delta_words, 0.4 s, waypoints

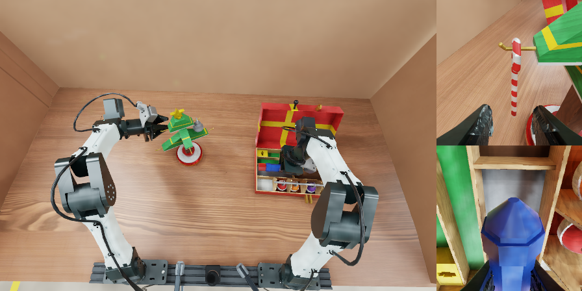R 239 790 302, -20 98 2, -7 0 -100, 27. L -198 702 447, 89 32 33, 35 0 -94, 26. Camera 862, 0 89 45, 100 1 0

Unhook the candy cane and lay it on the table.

R right 1 down 10 near 1 tipaway 0 close 27 L right 16 down 6 away 5 tipaway 0 close 1
